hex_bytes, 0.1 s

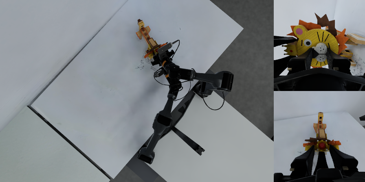R 124 1145 285, -30 70 65, 87 -9 49, 46. L 137 1217 276, -48 0 88, 14 99 7, 34. Camera 1340, 0 100 4, 100 0 0

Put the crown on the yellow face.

80180380780080080085B800800800800800800FFF
